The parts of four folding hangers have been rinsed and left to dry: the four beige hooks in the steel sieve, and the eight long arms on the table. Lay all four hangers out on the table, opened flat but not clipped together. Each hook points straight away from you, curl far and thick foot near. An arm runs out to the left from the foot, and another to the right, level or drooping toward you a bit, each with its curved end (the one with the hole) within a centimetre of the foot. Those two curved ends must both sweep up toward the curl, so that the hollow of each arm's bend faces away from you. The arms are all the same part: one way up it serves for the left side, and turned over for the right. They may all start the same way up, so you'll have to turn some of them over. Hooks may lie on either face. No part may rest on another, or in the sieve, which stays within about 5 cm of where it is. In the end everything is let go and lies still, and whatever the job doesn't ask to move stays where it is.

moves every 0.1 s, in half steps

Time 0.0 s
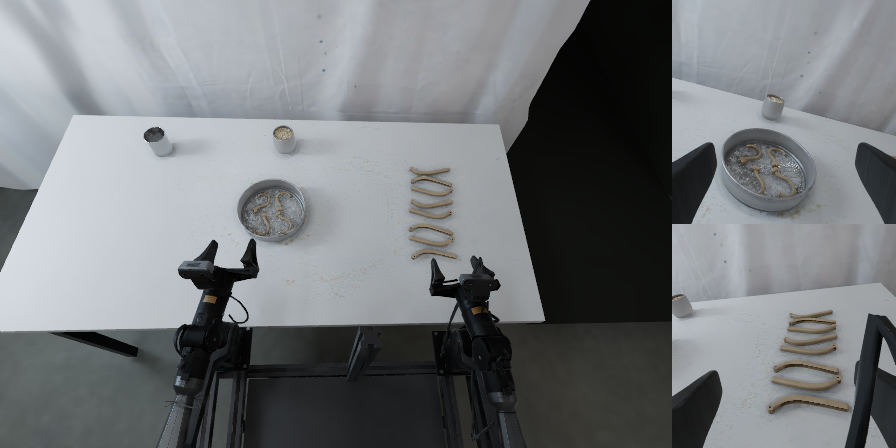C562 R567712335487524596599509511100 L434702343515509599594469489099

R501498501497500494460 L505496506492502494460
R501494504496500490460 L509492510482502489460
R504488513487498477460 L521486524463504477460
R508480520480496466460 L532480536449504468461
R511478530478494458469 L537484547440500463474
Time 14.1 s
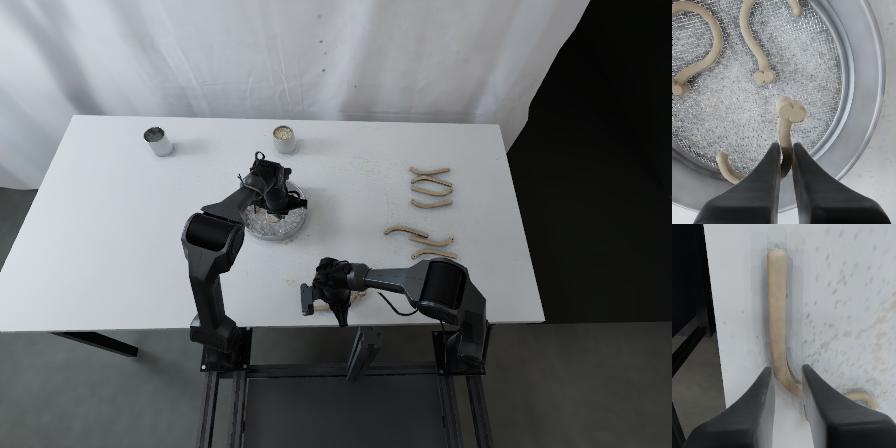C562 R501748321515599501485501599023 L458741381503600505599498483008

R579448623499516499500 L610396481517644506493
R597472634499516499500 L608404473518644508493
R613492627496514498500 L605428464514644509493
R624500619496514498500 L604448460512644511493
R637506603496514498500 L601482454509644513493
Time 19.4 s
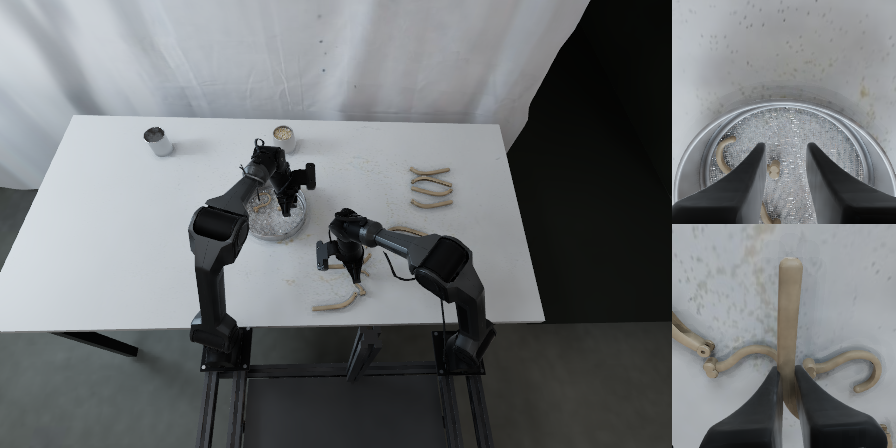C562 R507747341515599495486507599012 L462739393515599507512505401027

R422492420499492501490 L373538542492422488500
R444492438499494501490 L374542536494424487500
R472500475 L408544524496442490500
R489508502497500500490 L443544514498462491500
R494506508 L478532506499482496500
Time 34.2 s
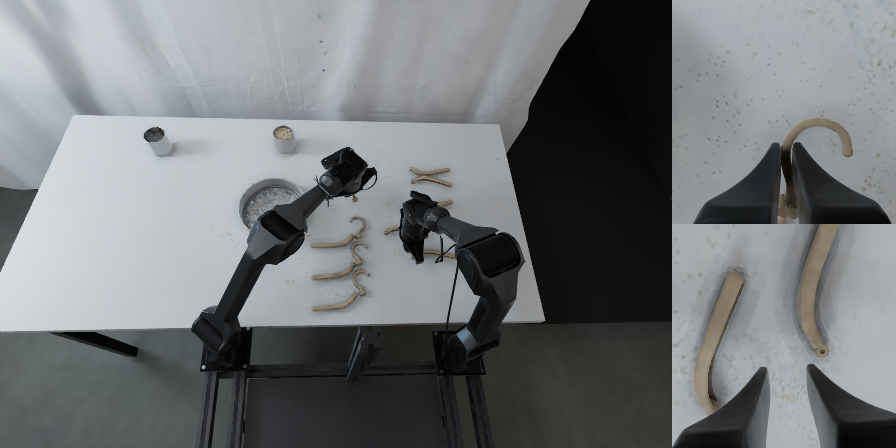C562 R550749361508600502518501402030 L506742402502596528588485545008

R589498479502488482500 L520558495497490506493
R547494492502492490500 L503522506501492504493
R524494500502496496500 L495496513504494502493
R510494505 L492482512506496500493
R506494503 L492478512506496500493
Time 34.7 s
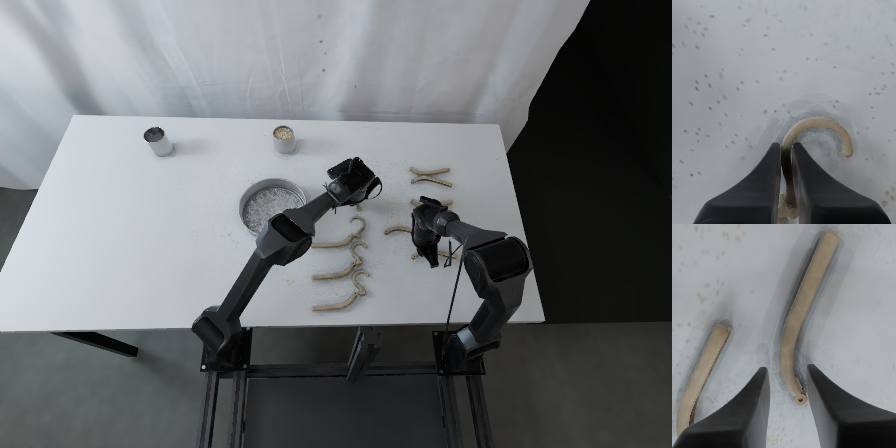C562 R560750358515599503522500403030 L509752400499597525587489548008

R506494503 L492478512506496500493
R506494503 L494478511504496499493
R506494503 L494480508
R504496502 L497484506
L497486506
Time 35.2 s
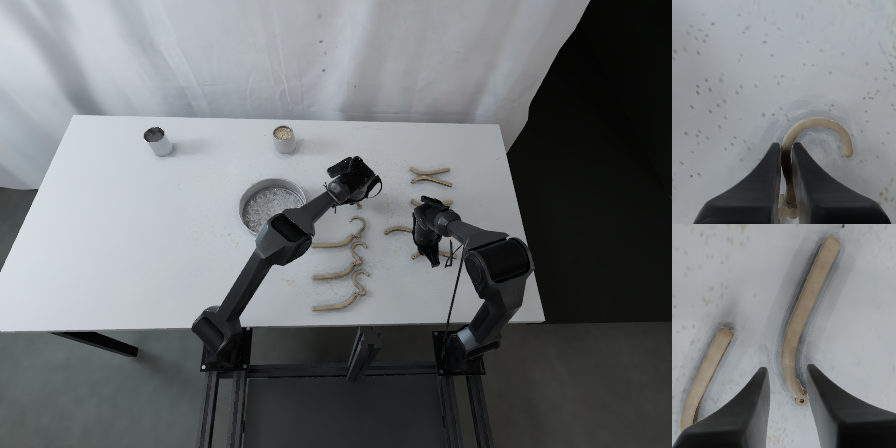C562 R561749358515599504523500403030 L509751401499596527587488548008

L496490504
L497494503
hold
hold
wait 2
R503520497 L499518499
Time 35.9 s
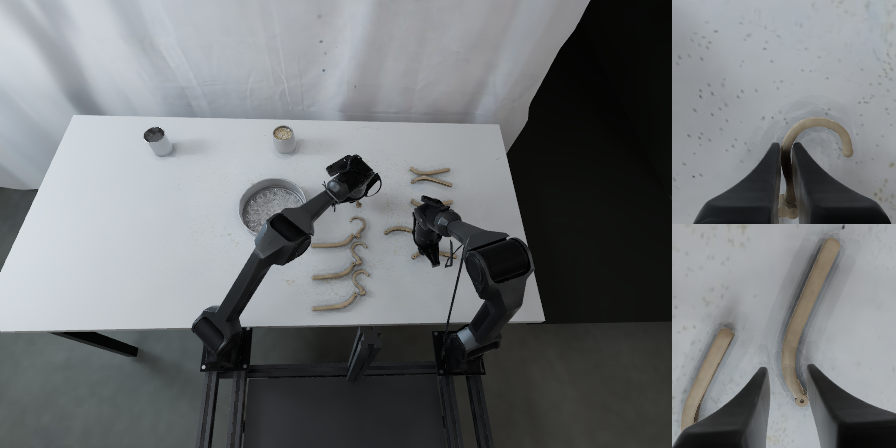C562 R561749358515599504523500403030 L509749401499596527586487549008

R507540496 L497536497
R504546496 L497542497
R503546497499502499500 L500538503
R500532497499502499493 L501524504
R500520497499502499493 L501520501
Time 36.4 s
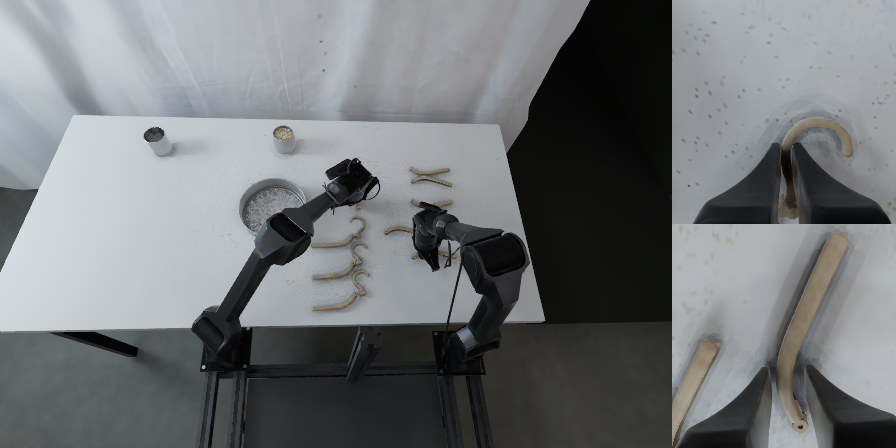C562 R562755358515599504523501403025 L508753401499596527586487549008

R499512499 L500520500
R497510500 L499518499
R496508498 L499518499
R496508498 L499518499
R499508499497502500477 L500516500500500500514
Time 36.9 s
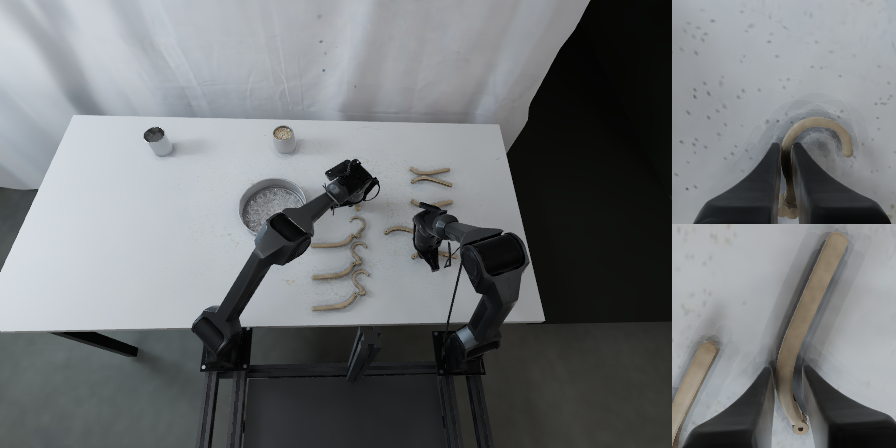C562 R562755358516599505523501403024 L508754401499596527586487549008

R499508499497502500477 L500512500500500500513
R494476500498500504488 L499486496499500499510
R490446498498500507489 L499460490496500496500
R458404484498500534489 L499424455479496476500
R429368472501502561490 L501388421463492456500
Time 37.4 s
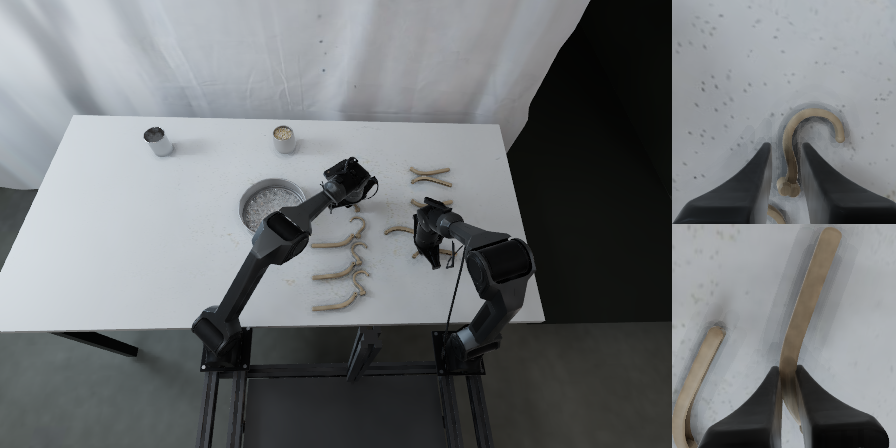C562 R561750357512599503523501403013 L508752400501597525585486550019

R401348471512496581490 L508366393453490440508
R386342476520488590490 L514360385454492431508
R387334486531482588490 L518358386458492427505
R391326490541478584490 L522356391463490426500
R406316491551478578490 L520348400470488425500
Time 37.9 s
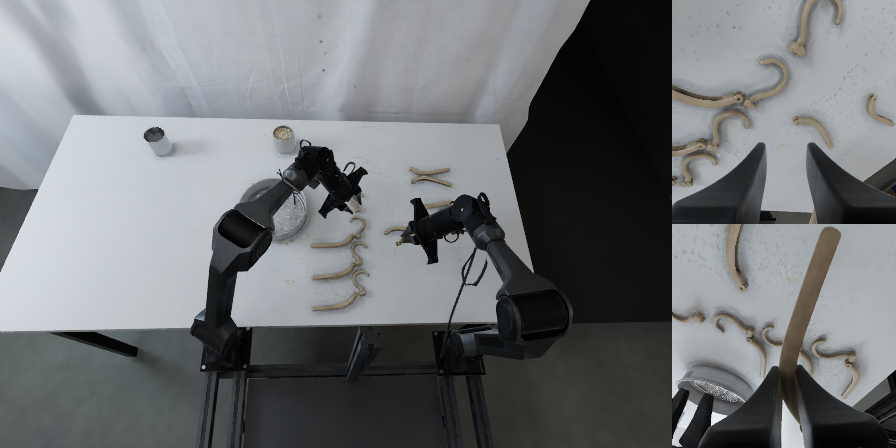C562 R539717353451586517521530407012 L509723376547588496566468568027

R416310490557476572490 L519342407474486424500
R427306485563476567490 L514336417480484421500
R433302480569476561490 L508330425484480420500
R427308482574480557490 L506328435488476419500
R420316483575482553490 L503326443493472418500
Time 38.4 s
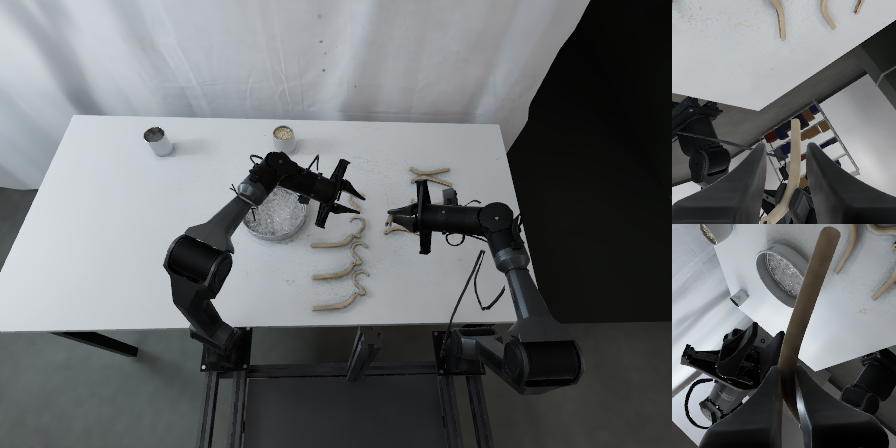C562 R525682351418546535510572431012 L511692360586551496532453582027

R428376495553490535490 L519374461497478438500
R439432504532496520490 L532420479499486457500
R464466505517500509490 L529460493501494477500
R483476502511500506490 L517478492503498489500
R493480501507500505490 L509482492505502493500
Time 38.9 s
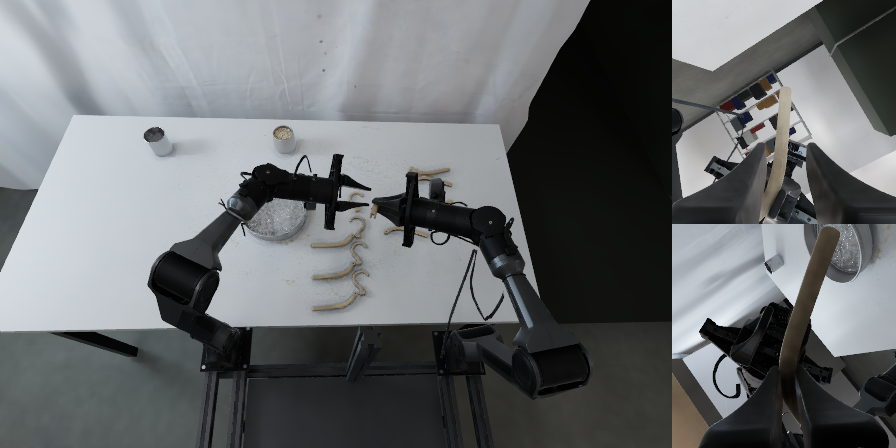C562 R516673351413531539504583444012 L514680359595532505512450586027

R494482500504500504490 L506484492503502494500
R496482498504500504490 L506484489503502494500
R496482498504500504490 L506484489503502494500
R496482498504498504490 L503486492
R499486499 L502490496
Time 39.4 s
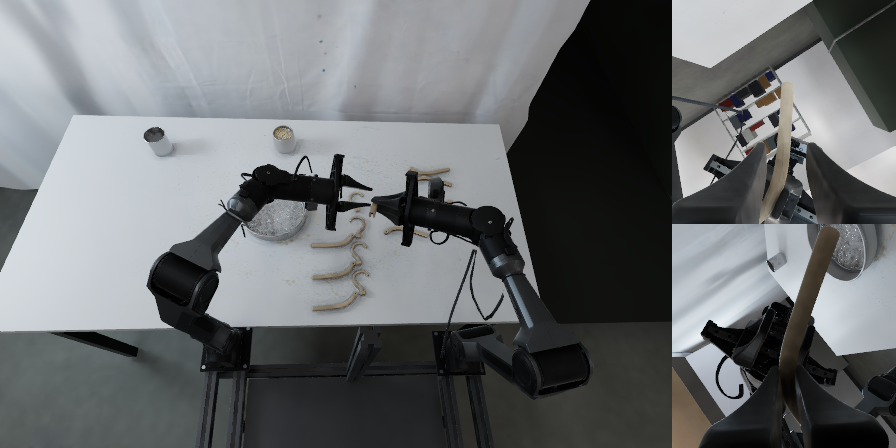C562 R515672352413530539503583444012 L515679358595530505512449585027

R499490499 L500494497
R500496497 L500498497
hold
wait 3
L520504501509498498500
L540508502517494495500
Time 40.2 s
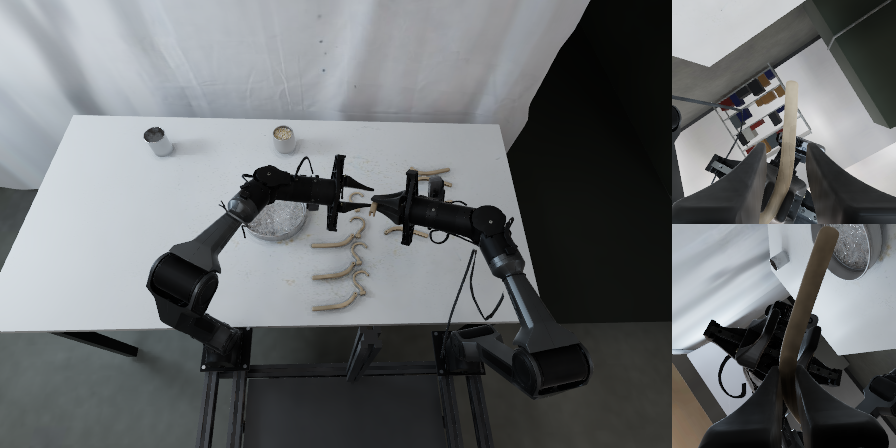C562 R515671352413528539503584446012 L517679357596529505511446583027

L541512506513492496500
L533518513506494500500
L518516514
L509516513
L505510512499498501473
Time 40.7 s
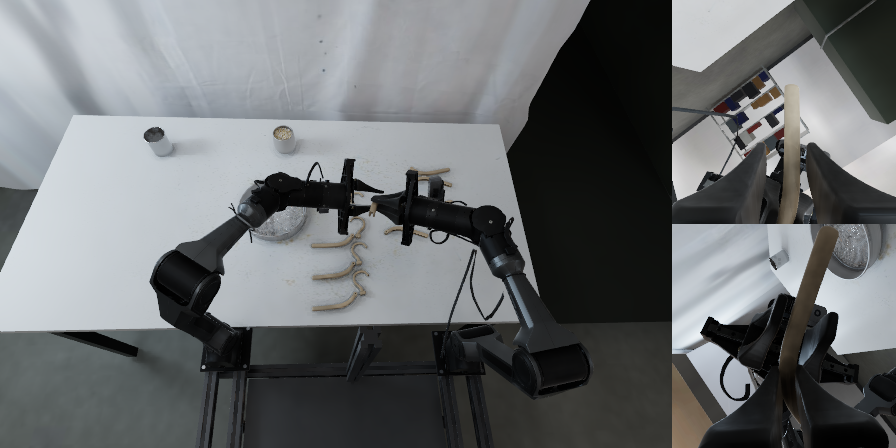C562 R515671351412528539503584445012 L521680357596527509509443581021

L504506510501498501472
R500498500500502500514 L504506510501498501486
R501498501501502499511 L504508507501498501489
R514496498501502499507 L490512501506502503489
R530494494 L475512496511504506489
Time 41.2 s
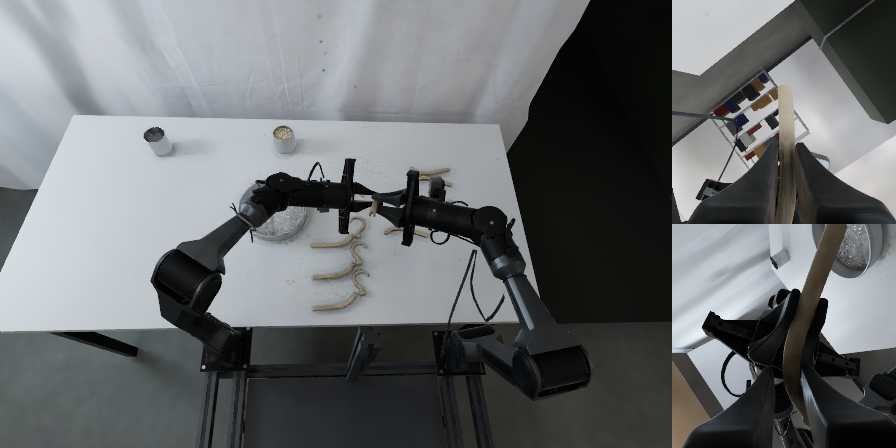C562 R516670351412528539502584446023 L521681358596528510509441580011

R550536519480502478500 L490552474537518520490
R563578546460502458500 L508594452563530534490
R566618575448506442500 L523620433584544542490
R565642590442510436500 L533630427591550544490
R568648595448516434500 L531634426594558541490
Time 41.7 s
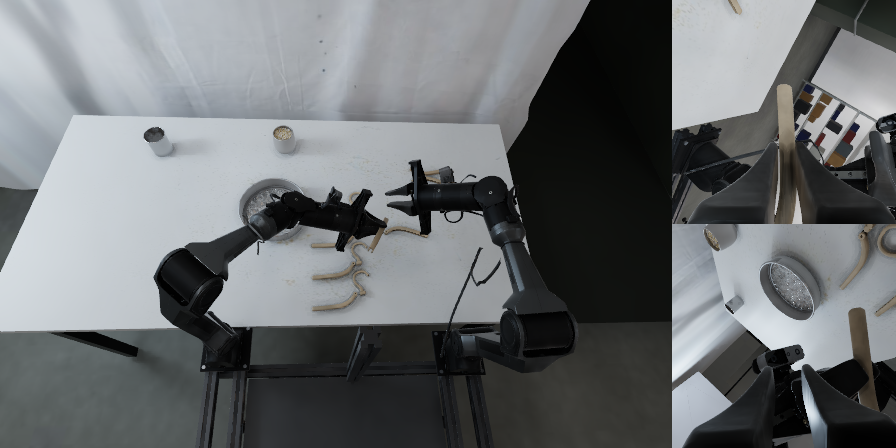C562 R527685363427561530523564427023 L525700347589546503541418540011

R569644594454518434500 L526636425596562543490
R575640594461520433500 L517630420597570539490
R577634594465522432500 L510624418596574537490
R582630596474524432500 L500616419596580534490
R586626598479526430500 L494608422595582533490
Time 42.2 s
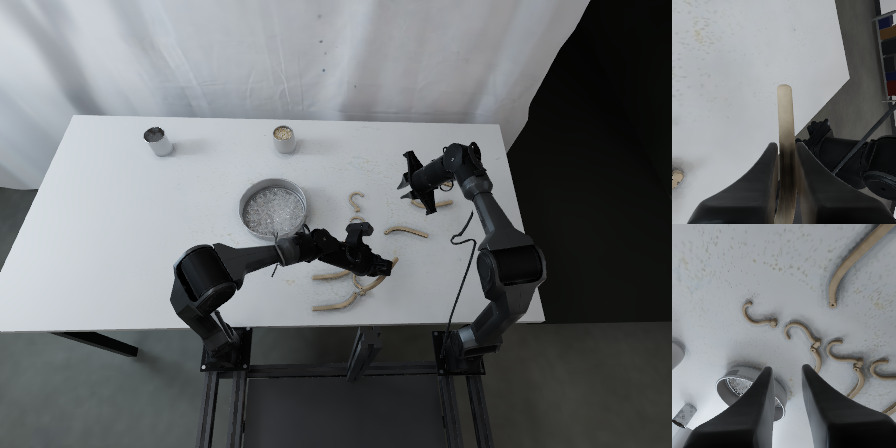C562 R541712384466592520533532411023 L528725329574567497560432458011

R588620601487528429500 L488600424592586530490
R591614604492528429500 L484594426589588527490
R590606608502528428500 L478586431585590525490
R591602612508528425500 L475580434584590524490
R583596616519526423500 L478560452564572517490
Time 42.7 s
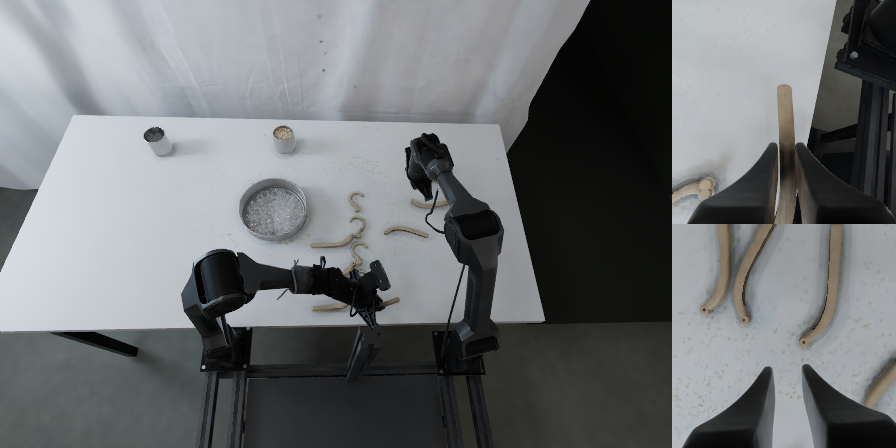C562 R558734406516596521528516405023 L526743313560580499521482404011

R579590620526524422500 L483544467549556512490
R559568598529518436500 L499528493528530507490
R542548576525512450500 L511522509514512504490
R525524542516506470500 L511514512
R513508520509502483500 L509504510
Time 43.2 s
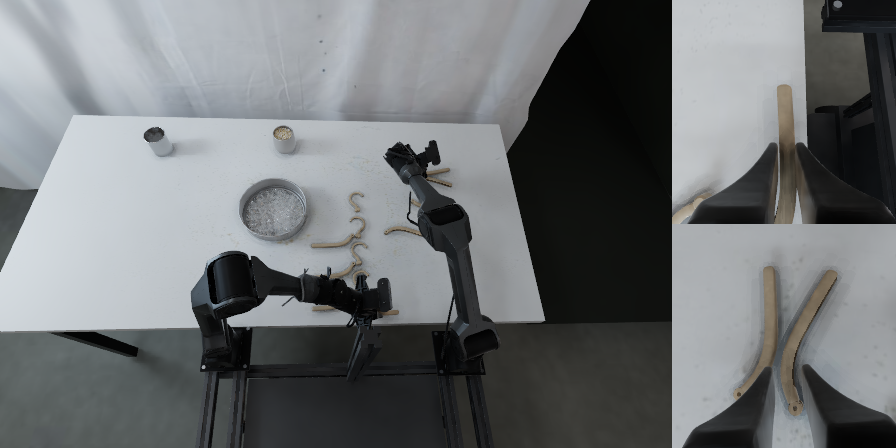C562 R567747423550581531525521405023 L526748311556583500503499400011

R508502506503502492500 L502500509
R507502502500502494500 L501498507
R506504500 L501500507
R506506497 L501500507
R504506499 L500500506
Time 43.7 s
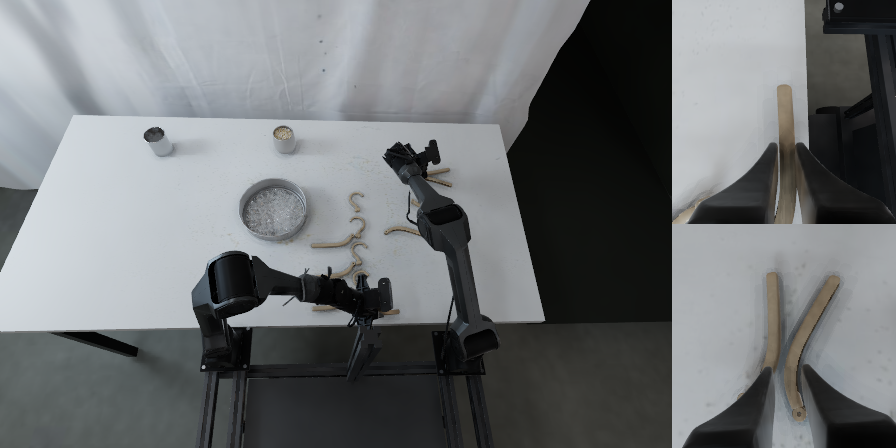C562 R567746423551580531524521405023 L526748311557582501503499400011

R503504500 L500500506
hold
hold
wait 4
R500522500 L529498514500504500490
R500544503500498500500 L559496530500508497490
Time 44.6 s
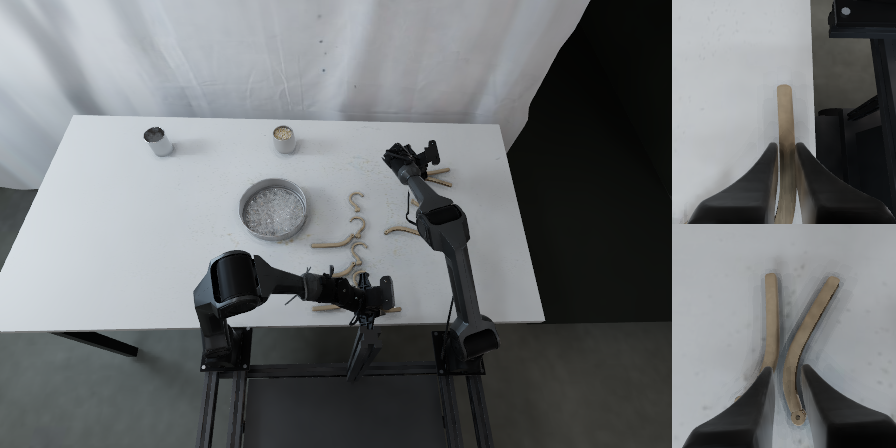C562 R568747423553579531524521405023 L527748312557582501503500400011

R498550507 L573498542501510499490
R494548508501494501500 L570502545501510501490
R494530508 L534528529500506503490
R495516507 L501550510
R497506503501498501478 L487544498
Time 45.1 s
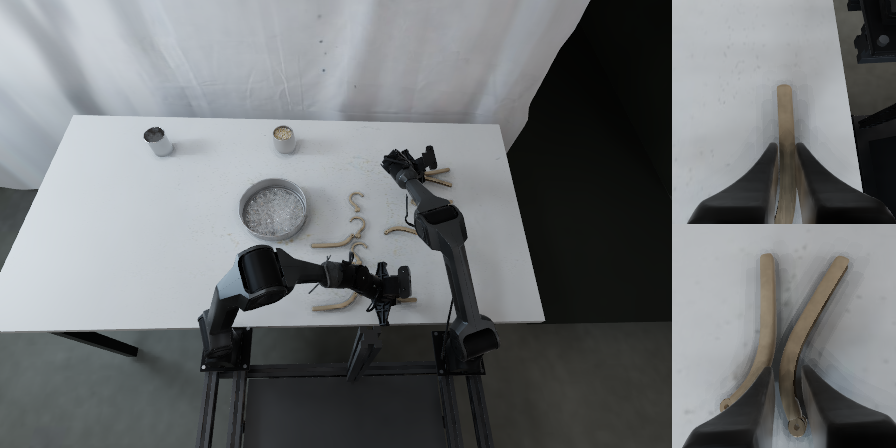C562 R567754424552579532526521406023 L539751320557582500497502400011

R497506503501500501478 L490524495
R499494499500500500489 L494508497
R500478494499500501489 L496502498
R502460485495500507489 L494504497
R504446472491500514490 L494504497
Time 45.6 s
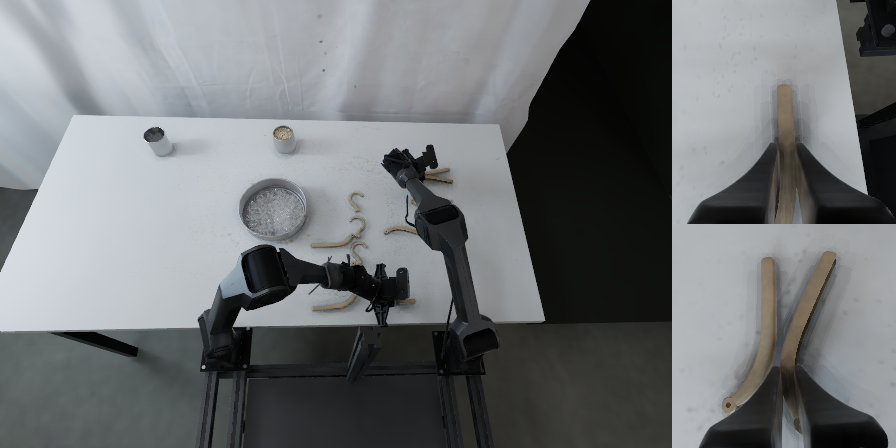C562 R567751423551580531526520406012 L538754320557582499497501400011

R502436452486500526490 L494504497
R506436438481500536490 L496502498
R505440428482498543490 L499500499500500500514
R501442424484496547490 L500498500500500500512
R490442423489494550490 L501490499500500500509
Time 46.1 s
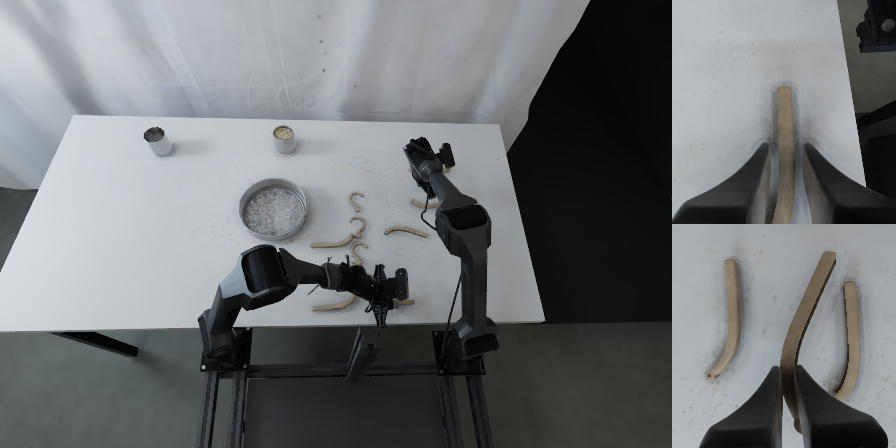C562 R567739410529593521523515404012 L538754320557582499497501400022

R481440428495494554490 L501480499
R474436432500494554490 L509456513483482496500
R471432435506494554490 L520430528468462491500
R468426438510494553490 L532416550444436489506
R465424440514494552490 L536416567427416485506
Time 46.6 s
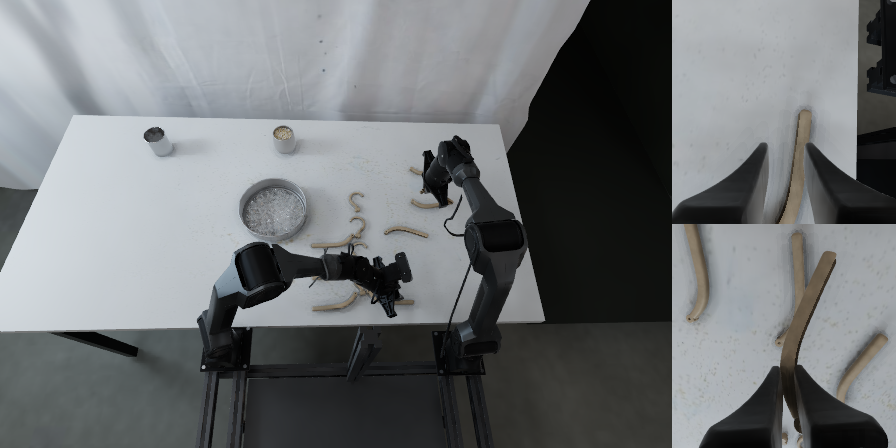C562 R562726395494598520520521404012 L540746326559580498521481404025

R463422444519496550490 L533420578414408486500
R463420447523498549490 L531422579410408484500
R466416450527500548490 L527422581405408484500
R468414453530500545490 L523426579400410482500
R470410455535502544490 L516422583396414484500
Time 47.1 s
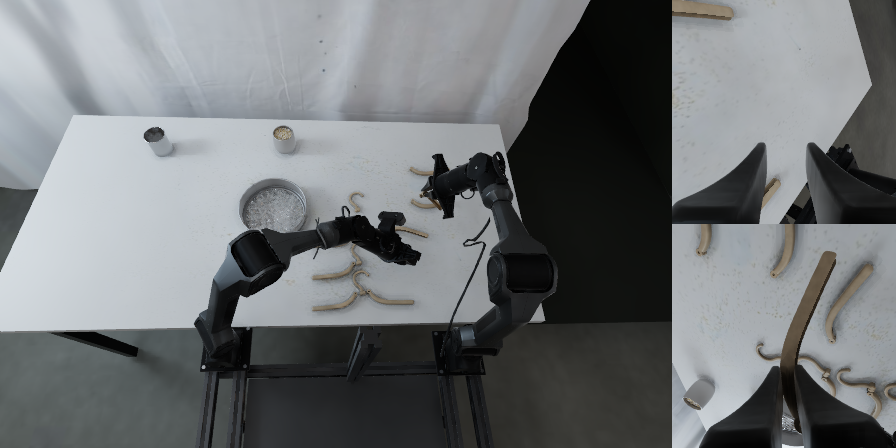C562 R556713384466589531514537408012 L546732342570572495563436456027

R471408456537504544490 L511416584395418482500
R477410459540508542490 L504408585392424482500
R479408462542510540490 L497402586389426479500
R485412465545512538490 L487396584386432479500
R489414470545514535490 L479392584385436477500
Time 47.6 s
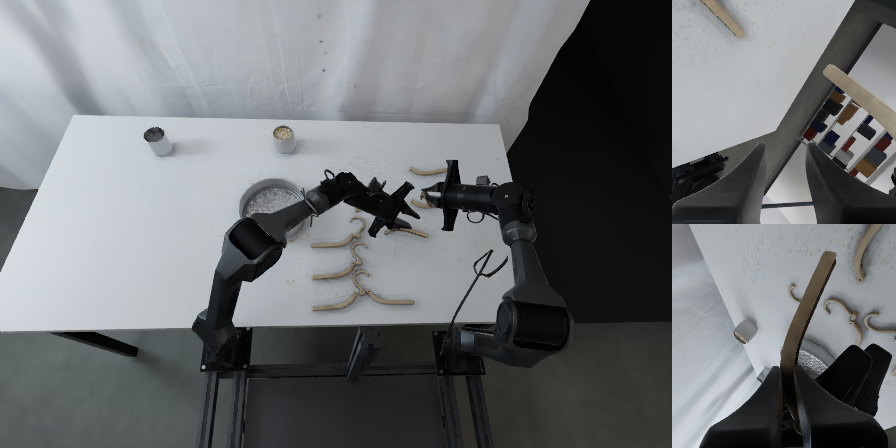C562 R550695372444564553495562421012 L546712363584554492549432555027

R492428480542516529490 L475390579384442479500
R492440488538518525490 L474390575382448477500
R494464503526514517490 L496426547412466483500
R495480513517510509490 L520462519442482490500
R498488513508506503490 L524490500472494496500
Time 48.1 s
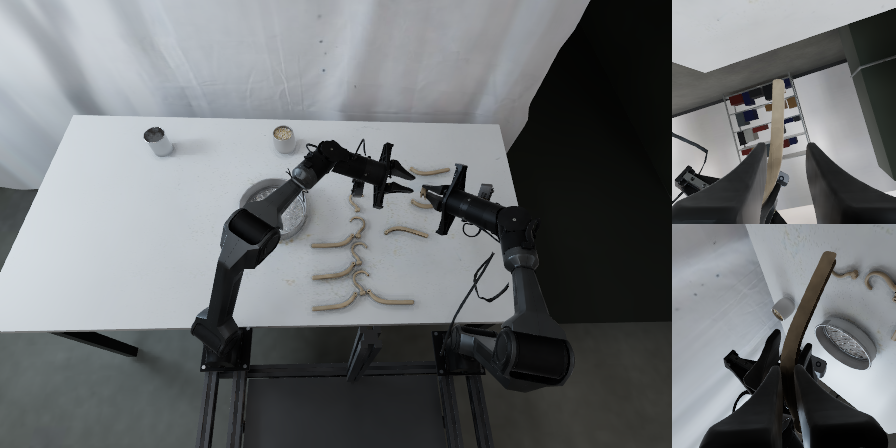C562 R549687371442546567482573434012 L544696377592538492518475595027

R500490508506504503490 L519498491487500498500
R503492506503504503490 L510496491493504498500
R501492504 L506492492
R501492504 L505492490
R503492506 L505494490
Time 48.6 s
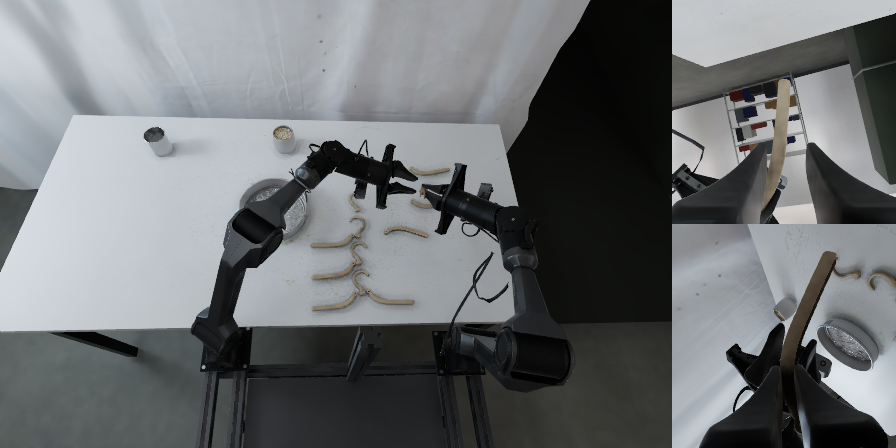C562 R548687371442546568482574435012 L545696376592538491518479596027

R503492503 L505496493
R501494501 L503496494
R501496501 L502498496
hold
hold
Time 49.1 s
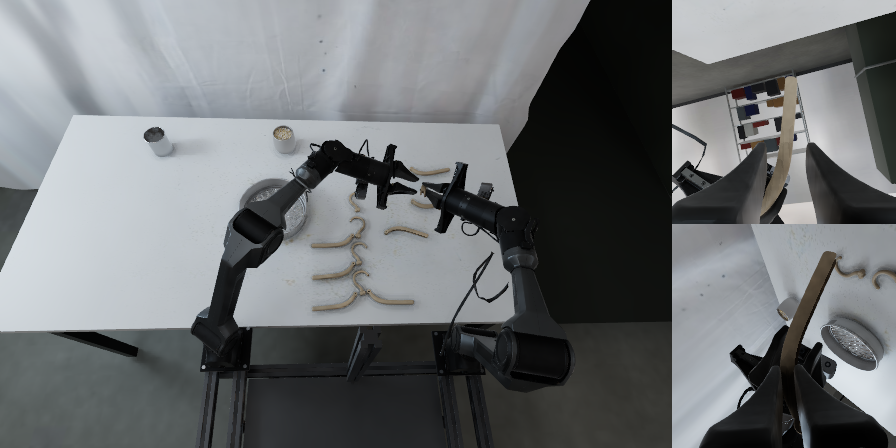C562 R549686372443545569480574436012 L546695376592537489519480596027

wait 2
L501502501514504504500
L500502503528510507500
L520512501525508507500
L540522499517506506500
L541526501510502505500
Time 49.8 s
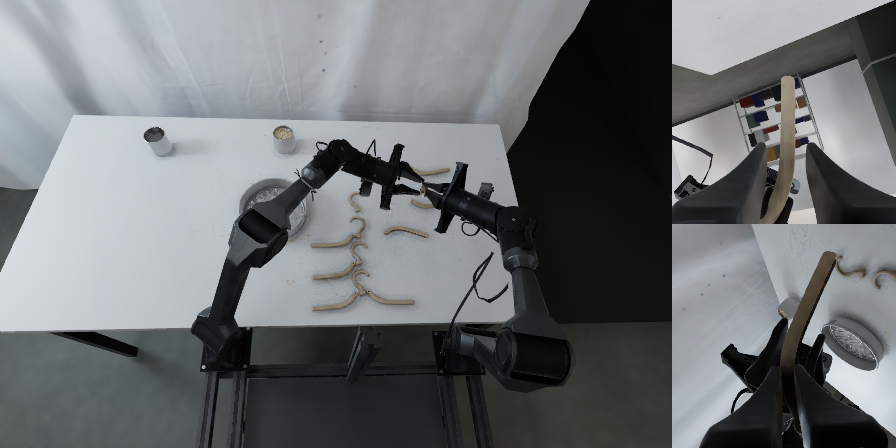C562 R549686371443544569480574436012 L549696375591540489524471592027

L535526503508498506500
L517516509507494505500
L506508513506494503500
L501502513506496500473
L499502511504496499473
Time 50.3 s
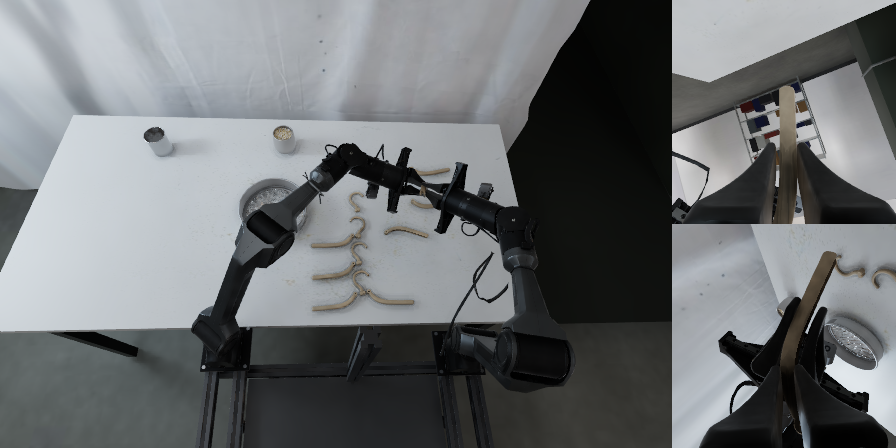C562 R548686371443545569480574436012 L553699375590542490525469592013

R500500500501500499514 L498502507504498502486
R500500500501500499511 L497502506504498502488
R515490489503496494508 L483500505508502500488
R528484480503494492500 L467498503514504501488
R541492506516470455500 L470516482548518505490
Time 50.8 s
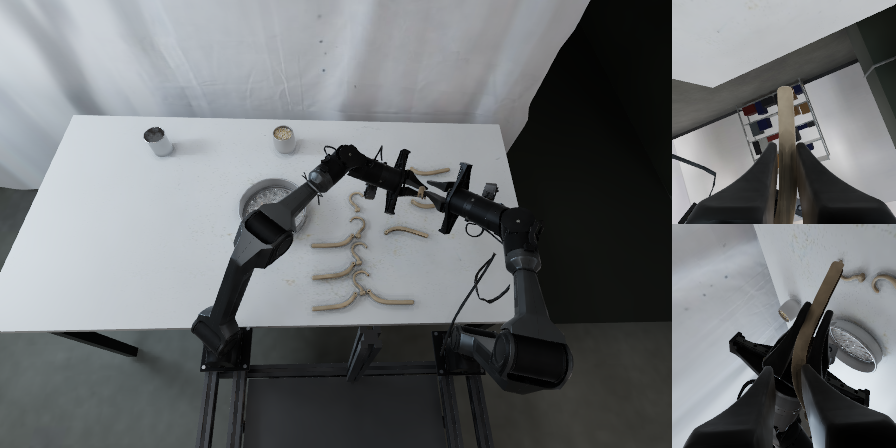C562 R551685371443545569484576437022 L551701374589544490528465589012

R548500538531446421500 L473534468579532507490
R549526569538426396500 L482552454602546508490
R548552586537418389500 L489564440613554511490
R545570594535412390500 L488570433615562514490
R542580597535408393500 L482572430617566516490
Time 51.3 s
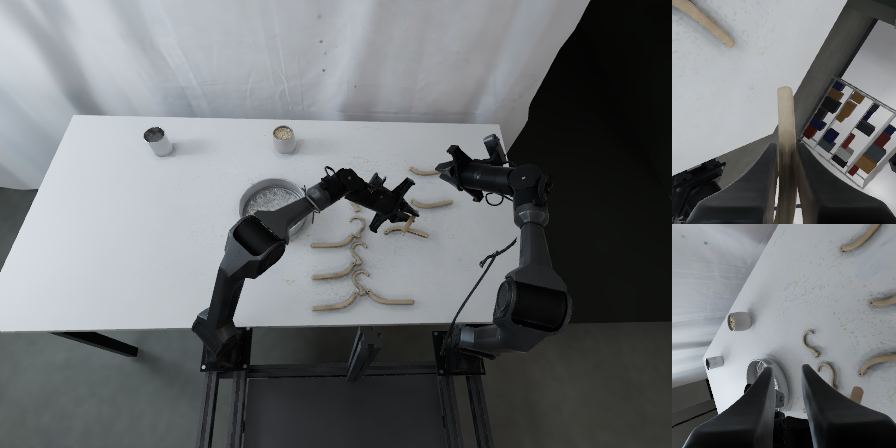C562 R560688385449563558556576467022 L548714365584554492552427544012

R539588597531402397500 L472570431614572516490
R541594595529398398500 L465570429612576517490
R544602593523394401500 L457568428609580520490
R544608590522392402500 L451568428608584521490
R544618587516388405500 L443564428605588521490
